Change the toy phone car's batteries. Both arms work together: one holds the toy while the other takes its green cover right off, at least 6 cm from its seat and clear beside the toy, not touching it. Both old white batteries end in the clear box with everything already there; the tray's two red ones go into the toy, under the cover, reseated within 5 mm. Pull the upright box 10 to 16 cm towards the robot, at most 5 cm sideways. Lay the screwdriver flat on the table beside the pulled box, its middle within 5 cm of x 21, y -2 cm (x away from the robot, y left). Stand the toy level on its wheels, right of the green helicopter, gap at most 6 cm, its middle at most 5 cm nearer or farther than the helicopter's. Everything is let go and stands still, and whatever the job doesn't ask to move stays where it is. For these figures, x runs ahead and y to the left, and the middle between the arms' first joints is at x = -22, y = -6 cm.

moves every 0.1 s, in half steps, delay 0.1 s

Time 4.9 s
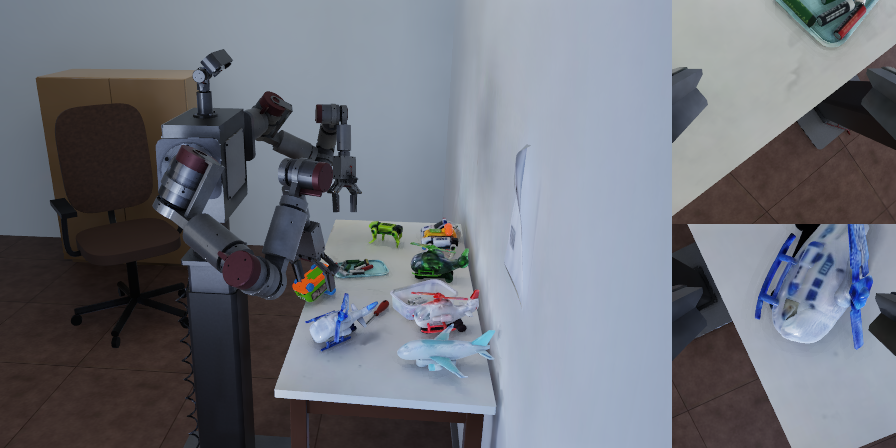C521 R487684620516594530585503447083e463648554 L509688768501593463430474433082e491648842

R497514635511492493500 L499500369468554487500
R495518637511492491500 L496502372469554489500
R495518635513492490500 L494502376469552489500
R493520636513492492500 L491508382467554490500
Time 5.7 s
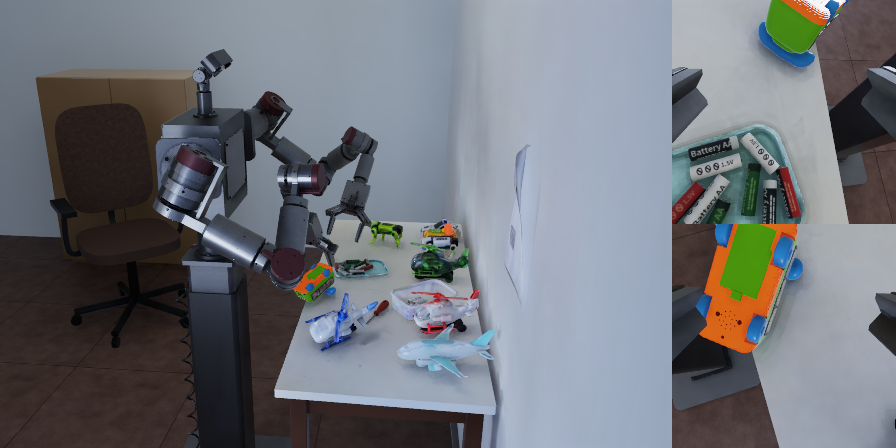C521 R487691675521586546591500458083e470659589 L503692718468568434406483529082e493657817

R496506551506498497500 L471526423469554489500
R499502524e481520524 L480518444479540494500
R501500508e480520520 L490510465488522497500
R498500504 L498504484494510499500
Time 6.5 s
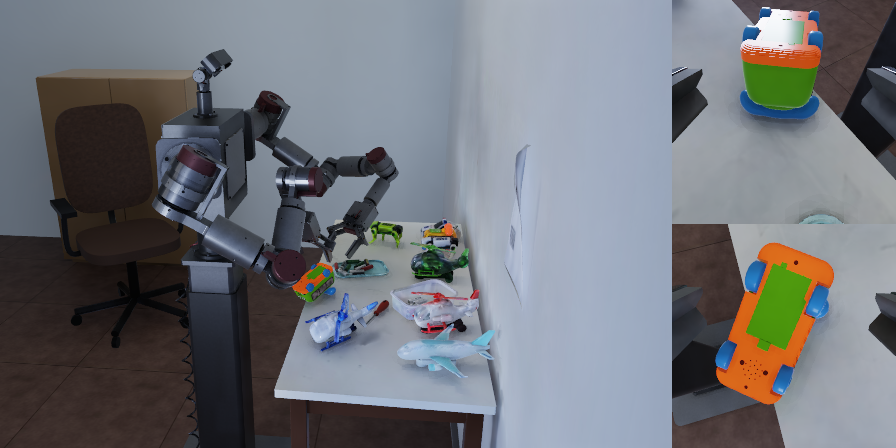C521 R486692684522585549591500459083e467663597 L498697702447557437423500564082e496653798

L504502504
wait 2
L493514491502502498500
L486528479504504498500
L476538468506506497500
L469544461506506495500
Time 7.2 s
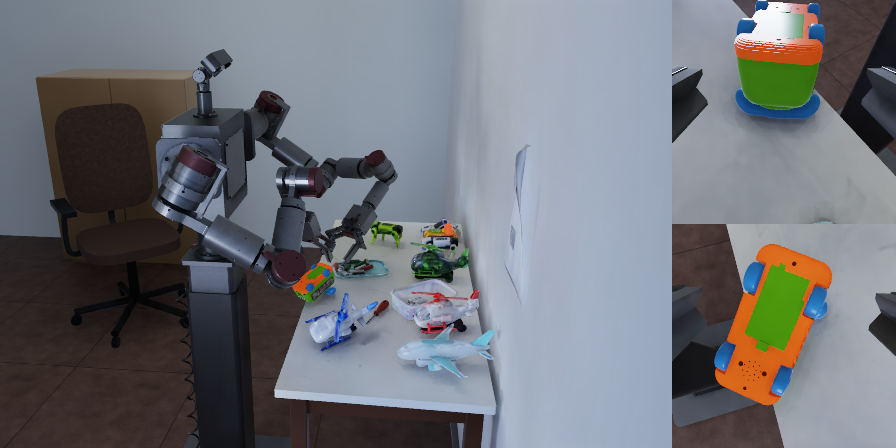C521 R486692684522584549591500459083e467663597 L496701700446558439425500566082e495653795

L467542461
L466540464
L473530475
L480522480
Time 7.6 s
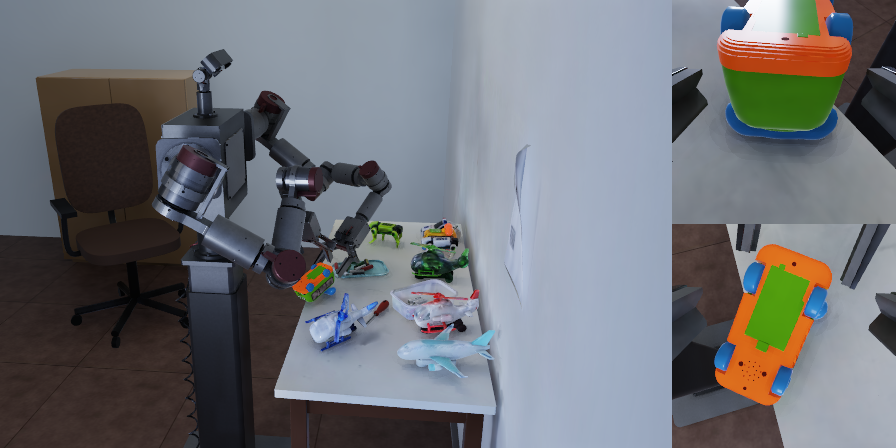C521 R486692684522584549591500459083e467663597 L490709692447561441426500567082e492655789

L491512491500500500480
L496504498500500500480
L500500500500500500486
hold
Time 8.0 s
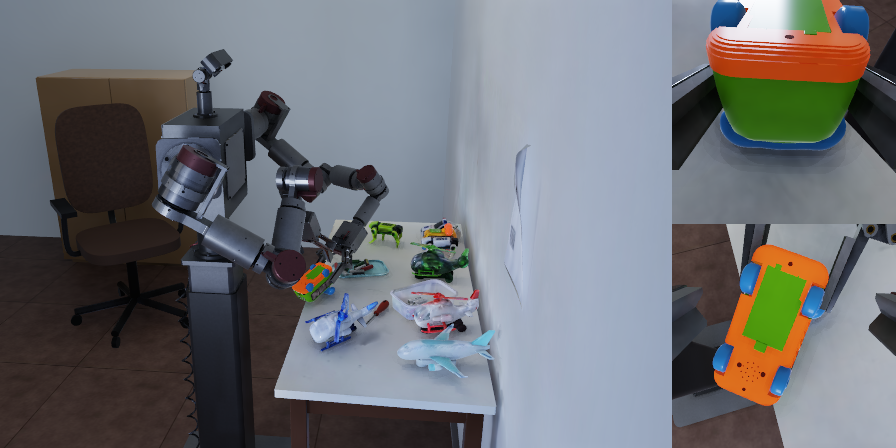C521 R486692684522584549591500459083e467663597 L488711690447561441426500567063e491656788

hold
hold
hold
L500500500500500500478
L500500500500500500478
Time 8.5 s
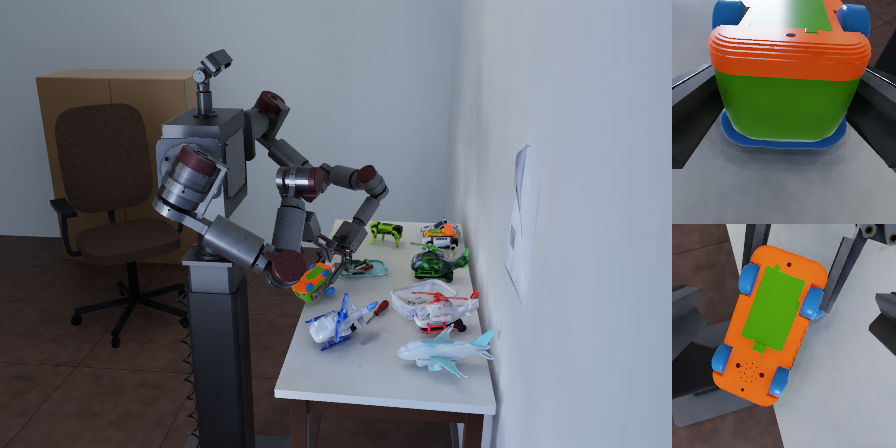C521 R486692684522584549591500459083e467663597 L488711690447561441426500567062e491656788

L500500500500500500479
L500500500500500500480
L500500500500500500480
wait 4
R520504498494496501493 L508490501500494500490
R542506497488492503493 L518480500498488500490
R562504497485488506483 L541488503498478500490
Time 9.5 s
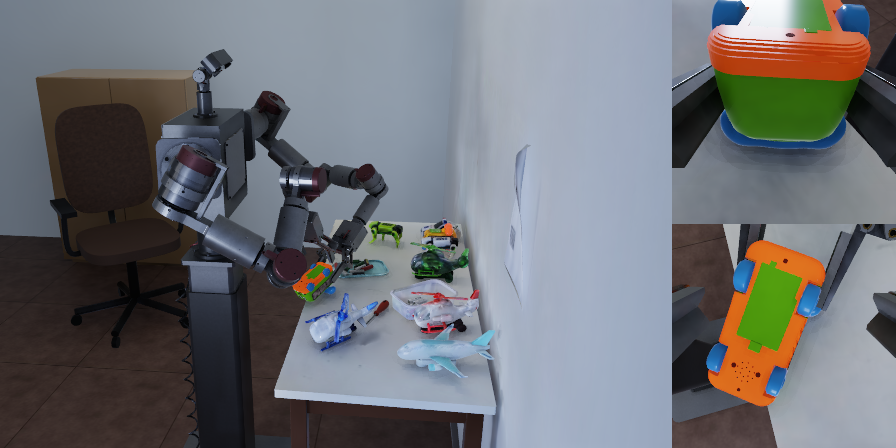C521 R489693684520586547592500461079e468662598 L489710690448561440424500565061e491657790

R570504496483486506487e530462535 L561498503498468502490
R574502496483488506482e525462545 L569504506496464502490
R570504498483488508489 L571506508496462500490
R562504499485490506485 L567506508498462500490
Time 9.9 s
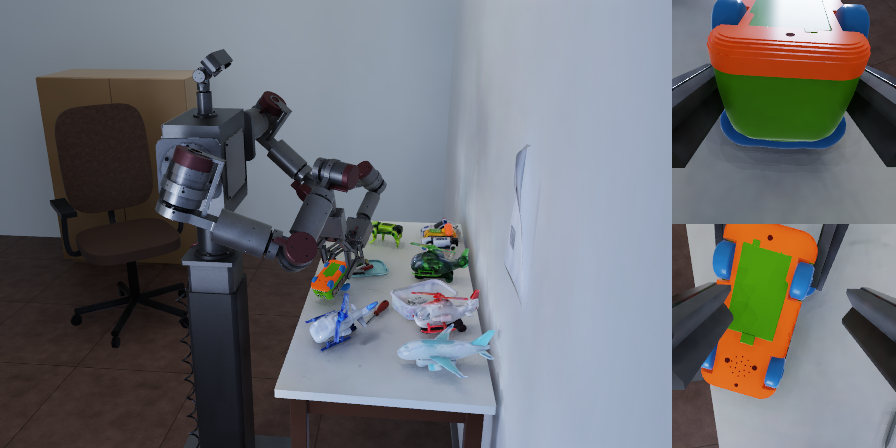C521 R503695683511592537596500472058e474654605 L502709690463559428411500545061e489661798

R554506498485492506490 L565506507498464502490
R539512504490494503491e490494557 L549510507498478500490
R515522512 L531512505498488500490
R507524511 L518512500
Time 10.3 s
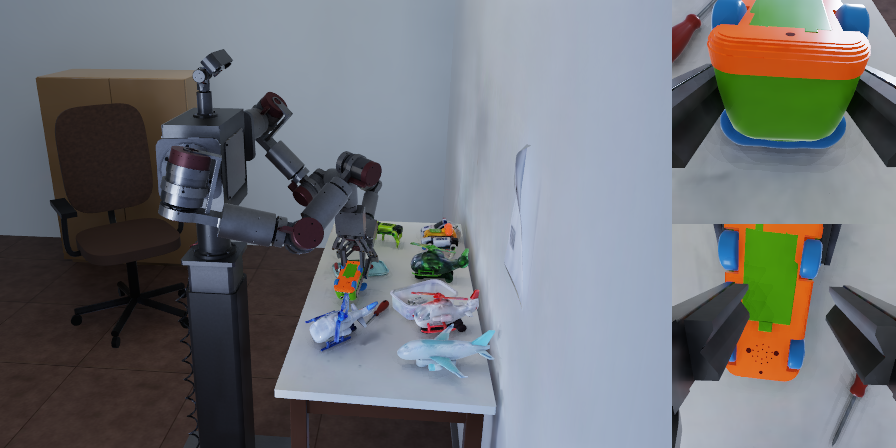C521 R514697683507595529597500477043e477648614 L514710691479557421403500526061e486665804

R507524505 L514516500
R504514504e489512509 L508508501
R502504502e489510509
R498502502
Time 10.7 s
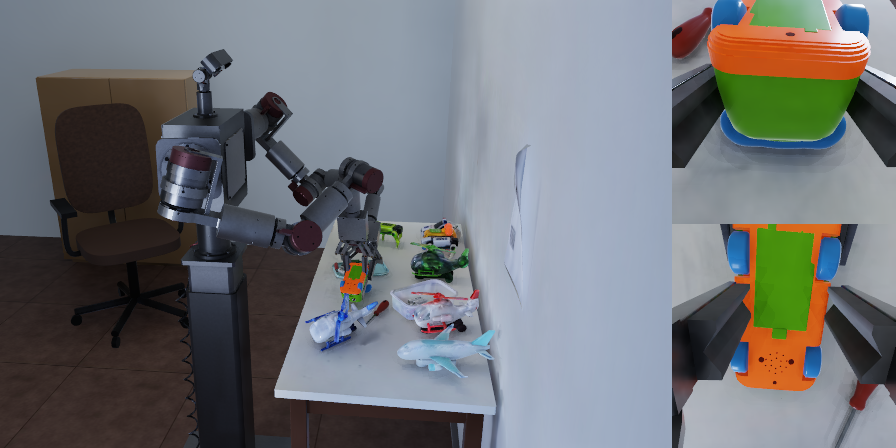C521 R515700684507595529597500477042e475649616 L517711691481556420403500523061e486665804

hold
hold
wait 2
R498512500500506500500
R496524498500510500500
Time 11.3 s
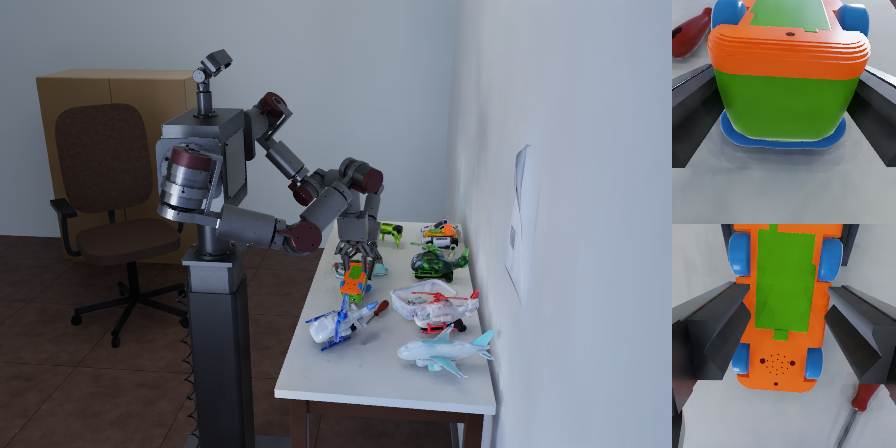C521 R515701684507595529597500476042e474650616 L517711691481556420403500523061e486665804

R496526500
R498524504
R498512504e488508515
Re489506513
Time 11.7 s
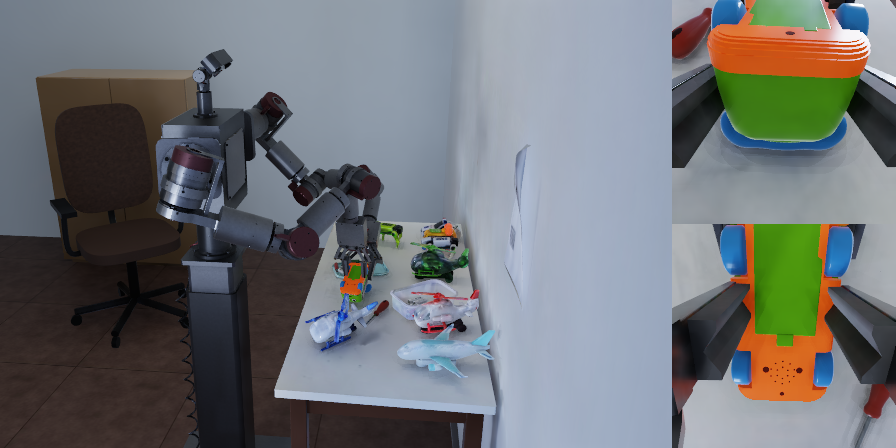C521 R515705684508595529596500473042e472652616 L517711691481556420403500524061e486665804

R498504502
R500502500
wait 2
R498500500
R498498500
R498498500498500500492
R498500500500500500492
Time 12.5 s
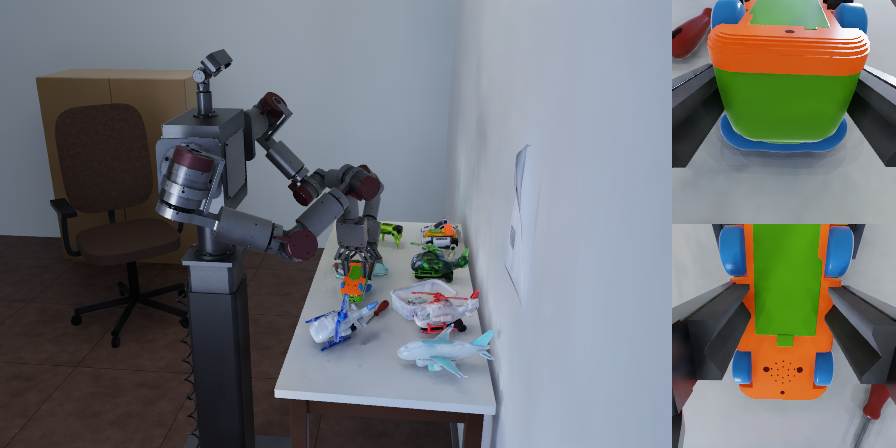C521 R515705684508595529596500473041e471653618 L517711691481556420403501524061e486665804

R500500500500500500485
R500500500500502500489
R500500500500500500490
R500502500500500500492
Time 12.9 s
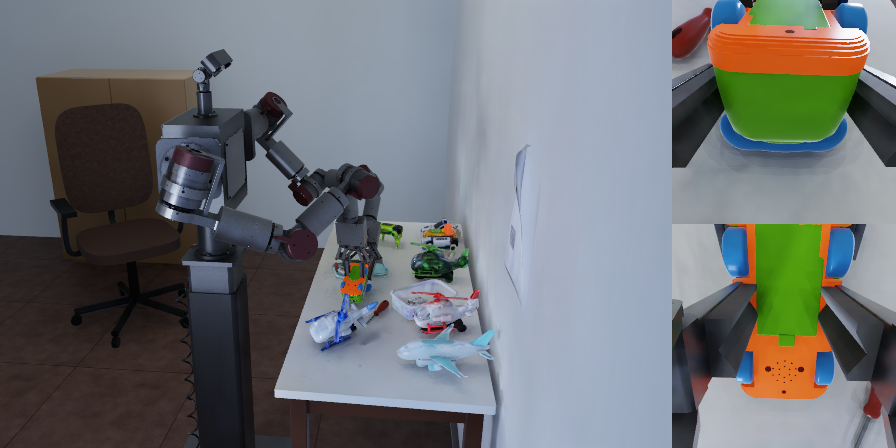C521 R515705684508595529596500473035e471653618 L517711691481556420403501524061e486665804

R500500500500500500492
hold
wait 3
R498492496
R497482494
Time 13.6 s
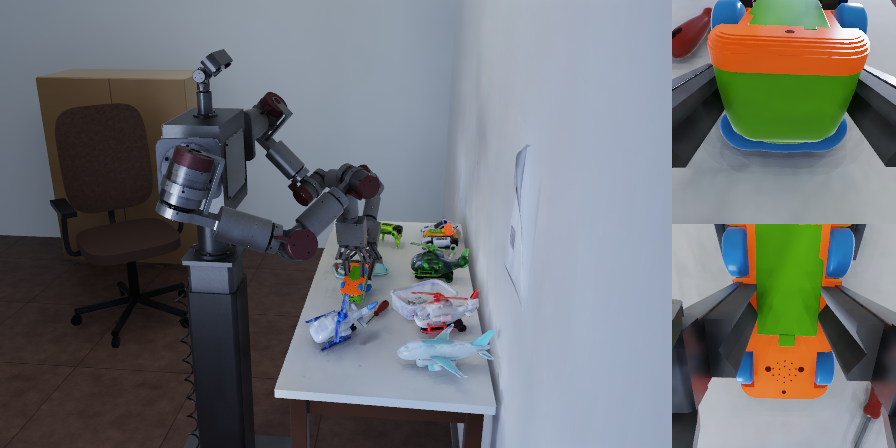C521 R515705684508595529596500473035e472653618 L517711691480556420403500524061e486665804

R499474490
R497468488
R481472474494500503490e499494510
R467480457486500504490e497496512
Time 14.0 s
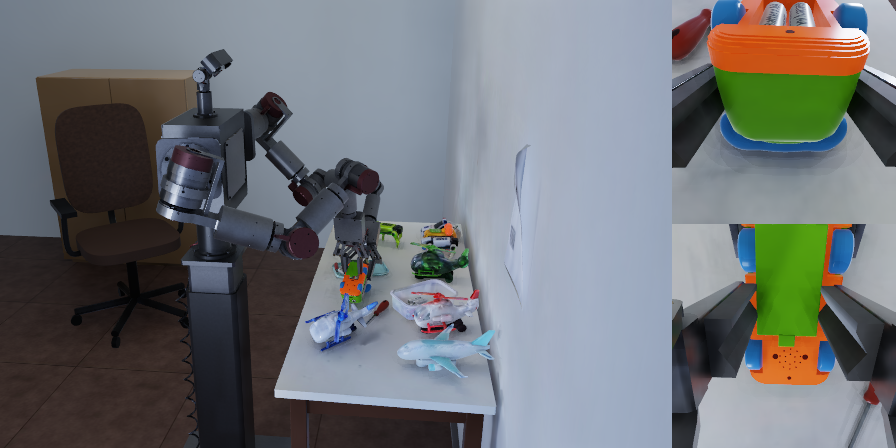C521 R513700682507596528596501473035e472652618 L516711691480556420403500524061e486665804

R440506436475500507490
R420526418465498508490
R425540426467498508490
R439546441473498507490
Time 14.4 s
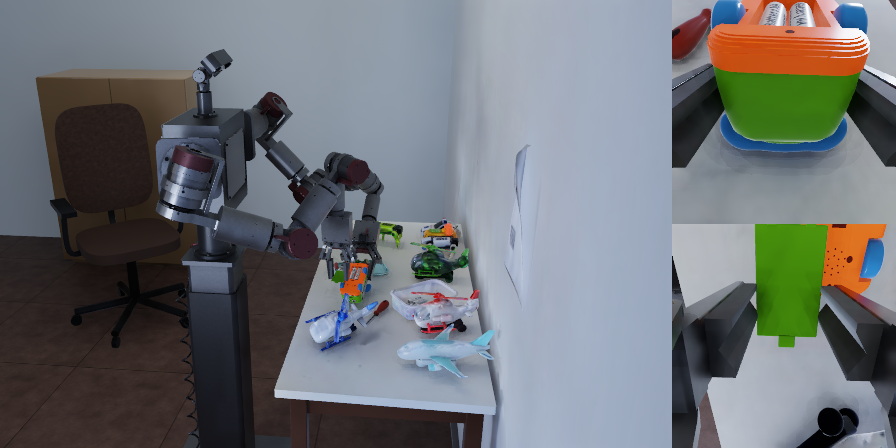C521 R500702668503600509596500473035e471653619 L516711691480556420403500524061e486665804

R457564457487498506490
R471578471
R482572480
R486558487
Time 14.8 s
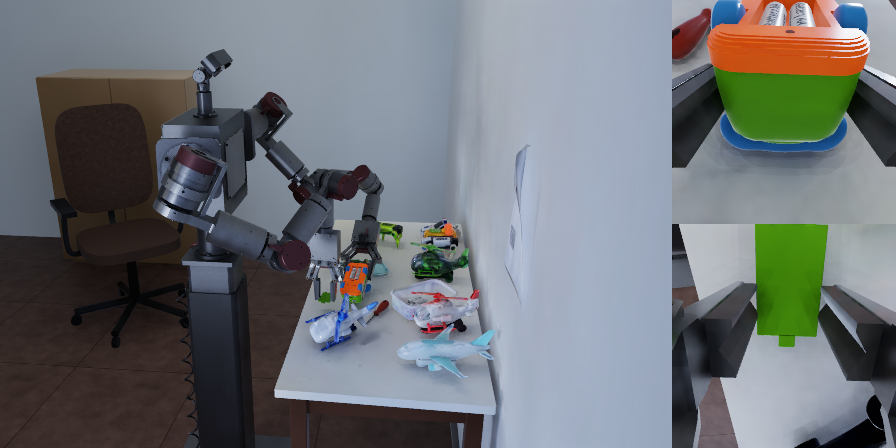C521 R491715660499600500597501475035e465661616 L516711691480556420403500524061e486665804

R493542493
R498530496
R500514498
R500504498
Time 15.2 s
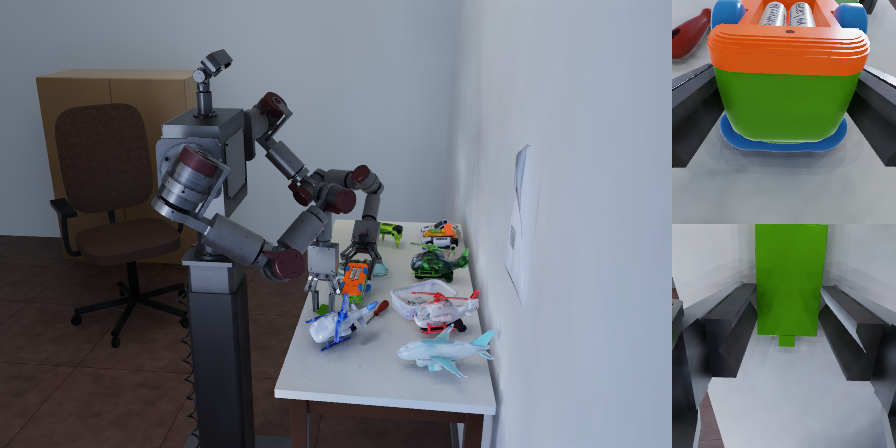C521 R491723660500600501597501475035e462665613 L516711691480556420403500524061e486665804

hold
hold
R500500500500500500514
R500500498500500500508
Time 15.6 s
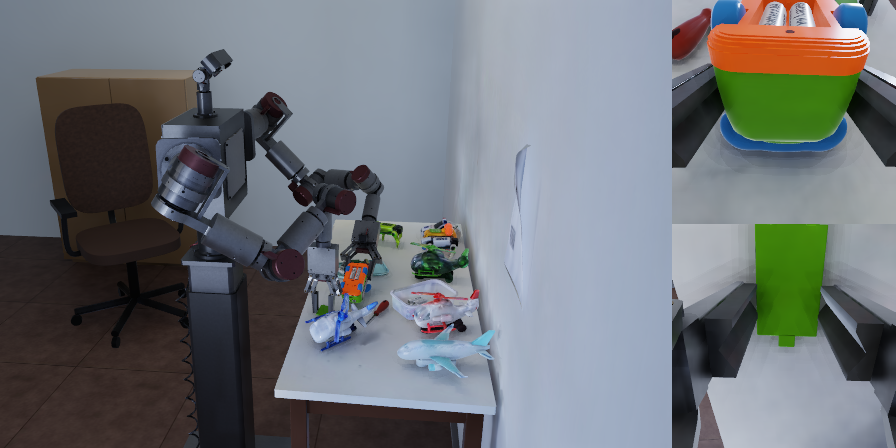C521 R491723659499600501597501475036e462666613 L516711691480556420403500524061e486665804

R500500498500500500505
hold
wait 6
R500478500
R500456500
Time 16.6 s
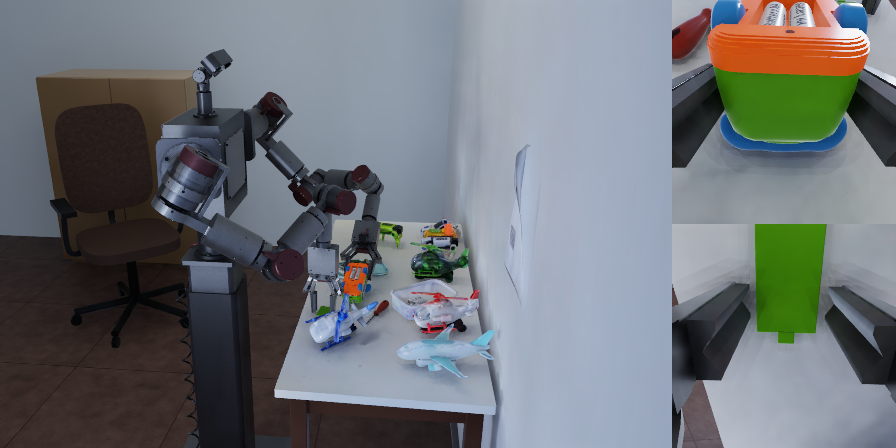C521 R490723659499600500597501475043e462665613 L516711691480556420403500524061e486665804

R507424507
R514398515
R539412546533500488500
R562432571564500481500
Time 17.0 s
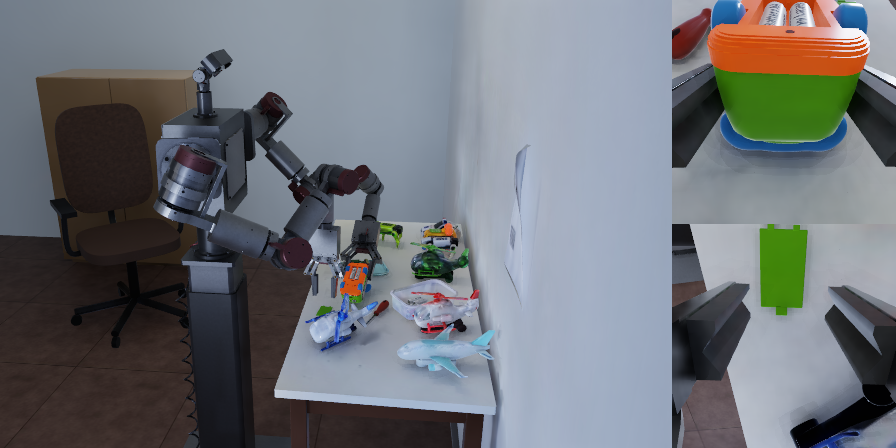C521 R493707662501600505597500475043e467660615 L516711691480556420403500524061e486665804

R573452576572502482500
R578460584574502482500
R573476578565502485500
R567492573553504490500e450540471
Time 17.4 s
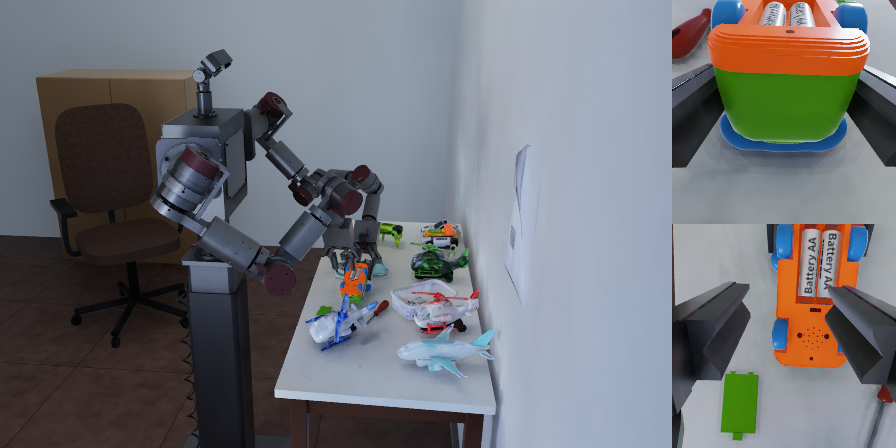C521 R509695680514583554597499476043e461667606 L516711691480556420403500524061e486665804

R555506562538502494500e466526488
R546514553528502495500
R526520533514502498500
R508526517
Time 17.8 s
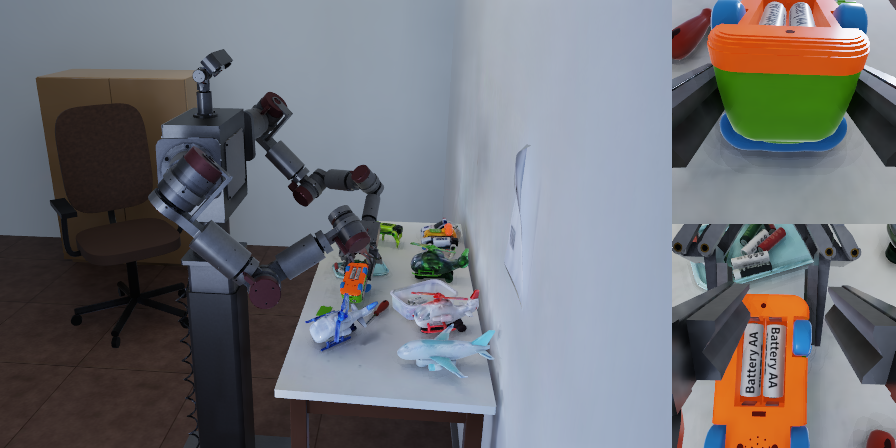C521 R520697692519565573597500475043e454672603 L516711691480556420403500524061e486665804

R501516508
R498504502
hold
hold
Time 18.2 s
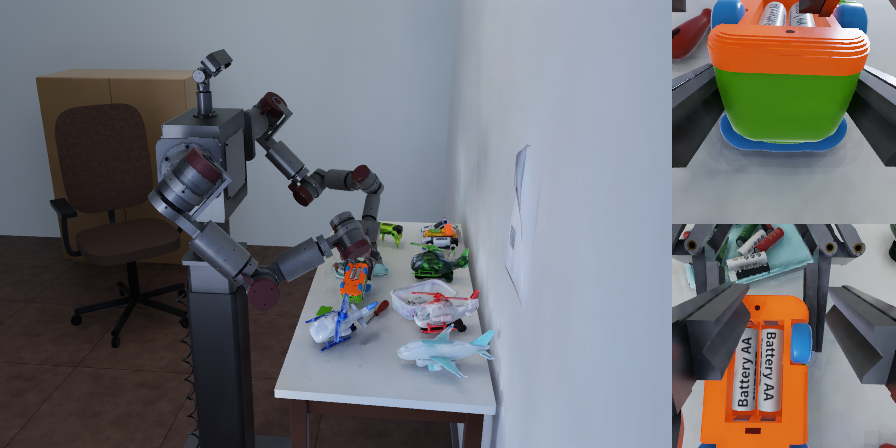C521 R521699693519564574597501474043e453672604 L516711691480556420403500524061e486665804

hold
R504508502
R506516501500498500500
R504516502
R502514500
R497512492
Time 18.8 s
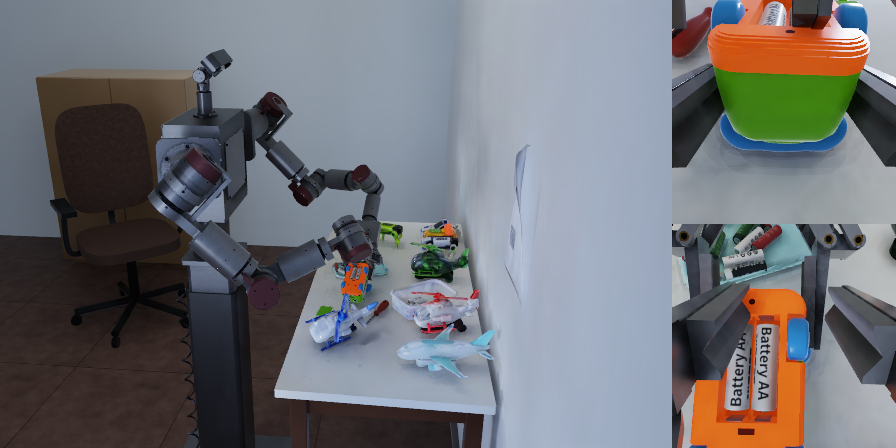C521 R522700694519564575597500475043e453672604 L517711691481556420403500523061e486665804

R494512487
R494512485
R494512483
R494508487488500501500
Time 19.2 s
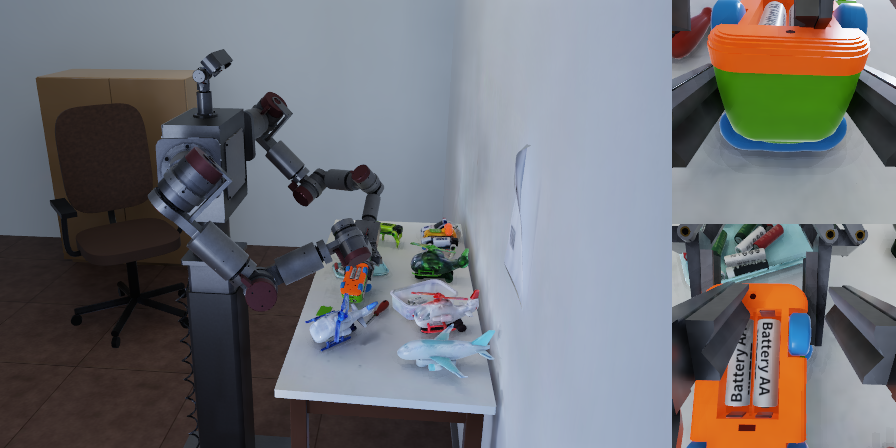C521 R522701693519563576597501475043e453673604 L516711691480556420403500524060e486665804

R497504492478500504500
R501500494470498505500
R501498494464496506500
R502496496470496503500
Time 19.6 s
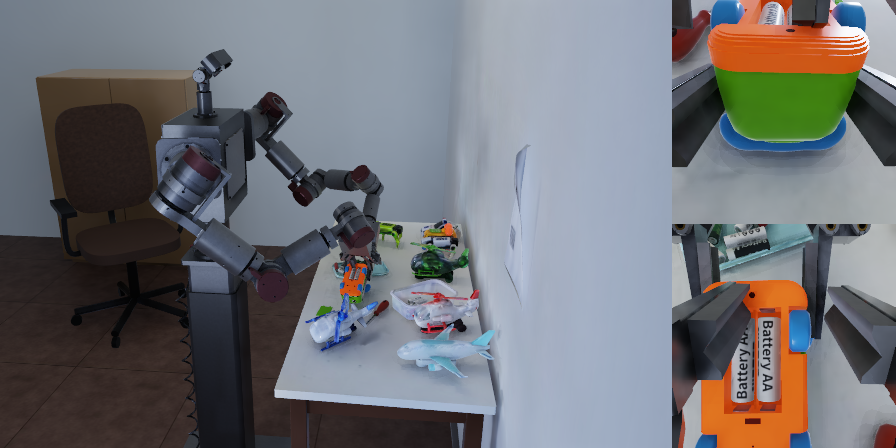C521 R521701692516574565596502474042e459668607 L516711690480556420403500524060e486665804

R502494498476498503500
R500498498486498502500
hold
R500504496
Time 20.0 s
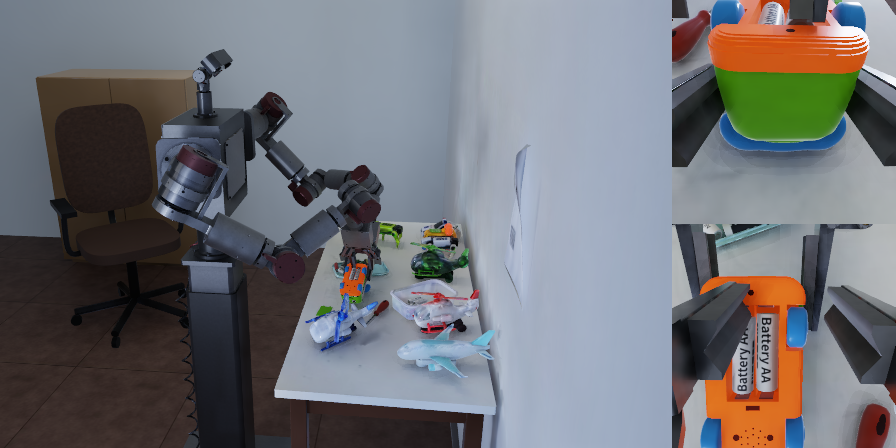C521 R521701692514583554597500475042e466661612 L516711690480556420403500524060e486665804

R500504496
R500504496
R500504496
R498502498
R498502498
R500504496
R501500506
R504496516
R504498516
R504498514
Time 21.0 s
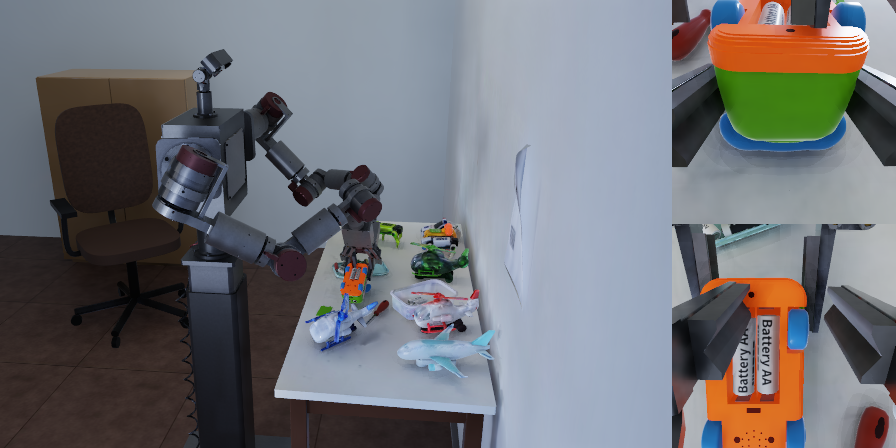C521 R522701692513584553597500475042e466660613 L516711691480556420403500524060e486665804

R500504504
R497508494
R497506488
R494506483
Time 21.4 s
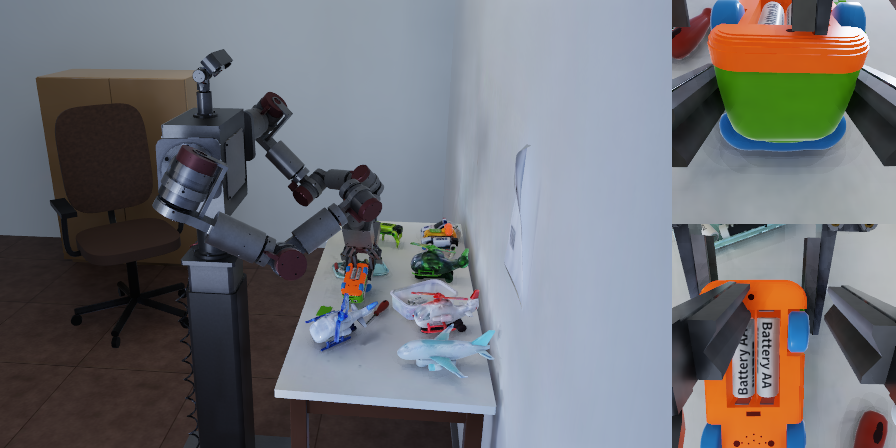C521 R522701693514584553597500475042e466660613 L517711691480556420403500524060e486665804

R494504483e488510499
R496502484e490508503
R496498486
R498494484
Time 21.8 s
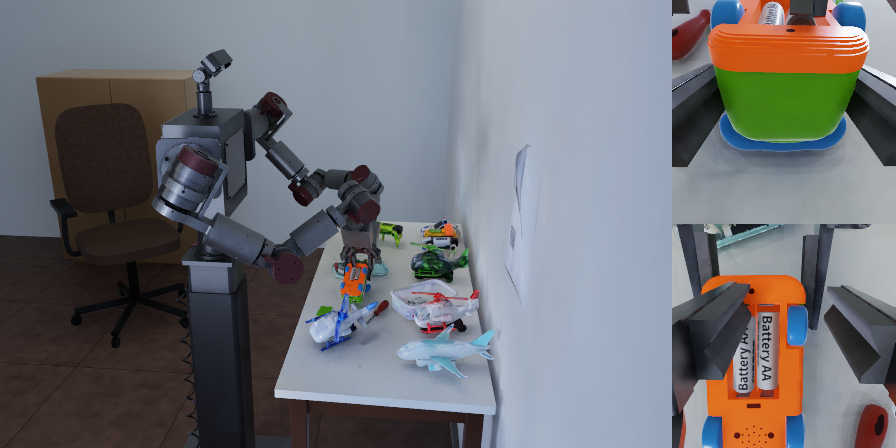C521 R521700691514583554597500475042e465662613 L516711691480556420403500524060e486665804

R498490478
R497486476
R497488474
R497490474
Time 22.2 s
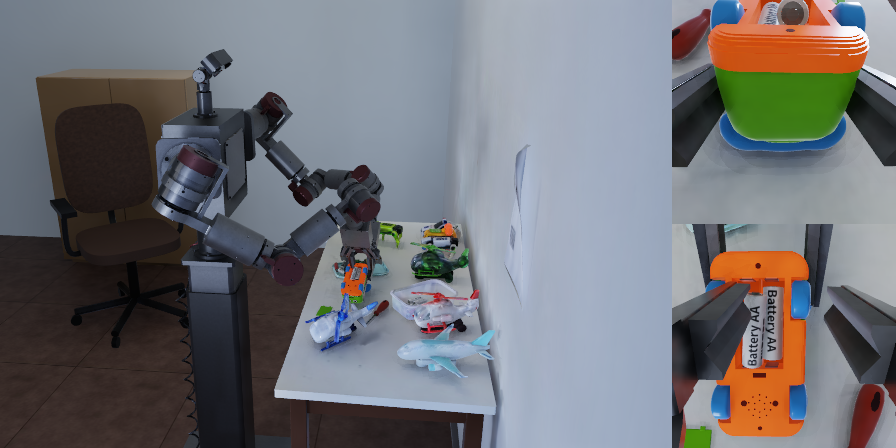C521 R520699687513584552597500476042e465662611 L516711691480556420403500523060e486665804

R495494474
R493496473
R493502475
R495506476
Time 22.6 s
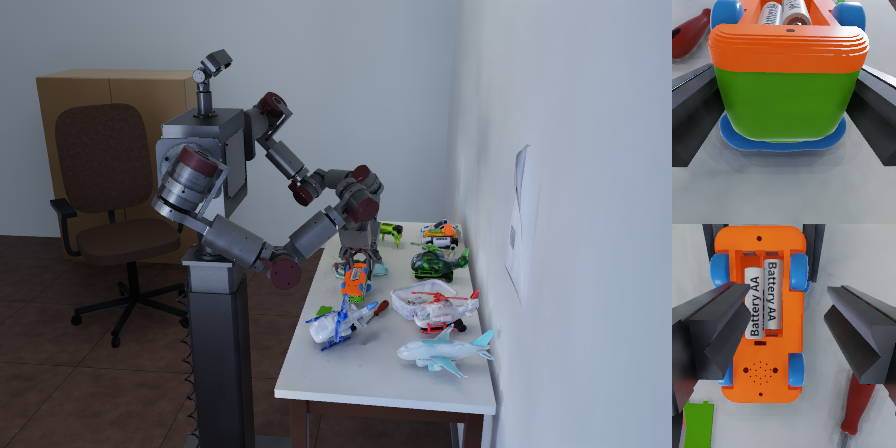C521 R519698681513584552597500476042e465662608 L516711691480556420403500524060e486665804

R496494482
R497482488
R483490496490500503500e507488523
R468504500479500506500e511482541
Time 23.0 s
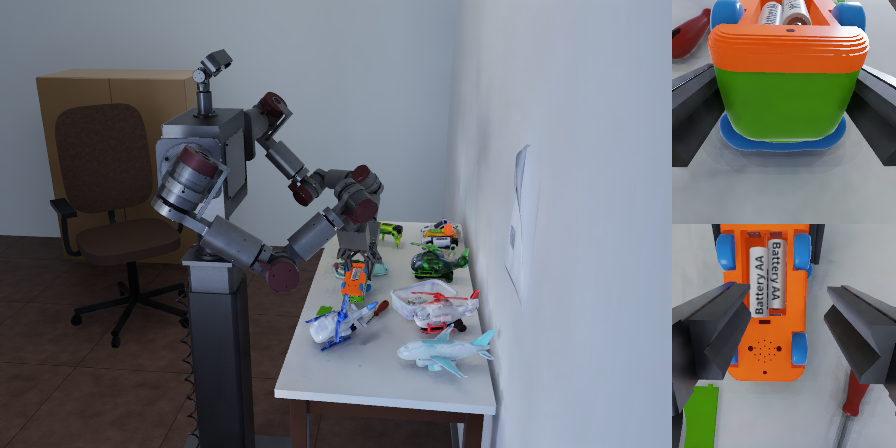C521 R517697677512585551597501475042e465663607 L516711691480556420403500524060e486665804

R463506508477500507500
R469504508476498505500
R482502504486498502500
R496498504
